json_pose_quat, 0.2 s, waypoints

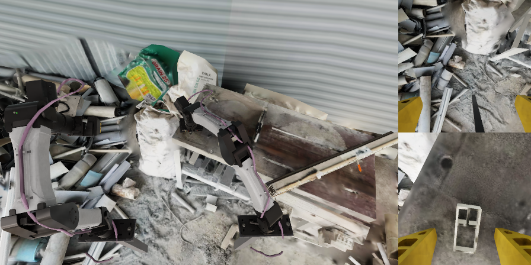R 470 -21 14, 34 1 -94, 8 -100 1, 59. L 272 354 308, 48 1 -88, -1 -100 -2, 94. Camera -162 -33 905, 56 -3 -83, -3 -100 1
{"right": {"position": [0.470, -0.021, 0.014], "rotation": [0.000, 0.984, 0.038, 0.175], "gripper": 0.059}, "left": {"position": [0.272, 0.354, 0.308], "rotation": [0.008, -0.968, 0.010, -0.249], "gripper": 0.094}}

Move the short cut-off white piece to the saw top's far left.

{"right": {"position": [0.471, -0.020, 0.041], "rotation": [-0.001, 0.982, 0.030, 0.184]}}
